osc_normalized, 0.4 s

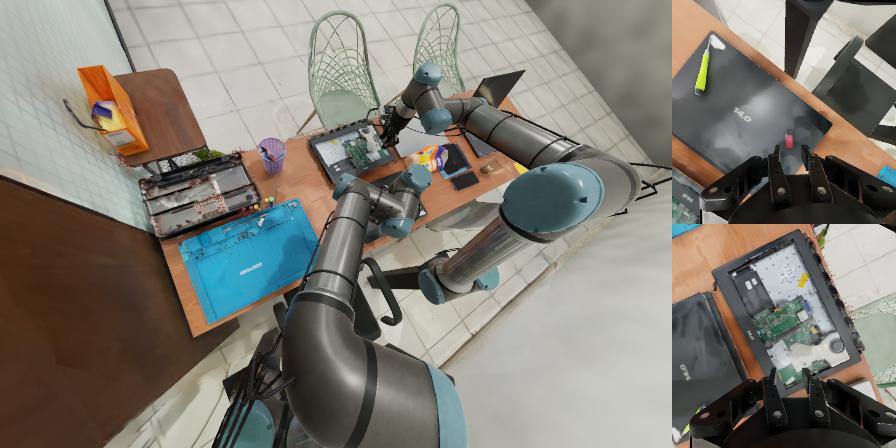R 615 -393 112, 0 0 -100, 92 -39 0, 44. L 351 -203 77, -1 0 -100, -61 79 0, 38. Camera 252 203 822, 16 -32 -94, -44 -87 22

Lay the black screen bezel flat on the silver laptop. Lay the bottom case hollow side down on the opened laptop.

[0.486, 0.381, -0.151, 0.001, 0.003, 0.395, -0.02, 0.000, 0.000, 0.000, 0.000, 0.000, 0.000, 0.14]
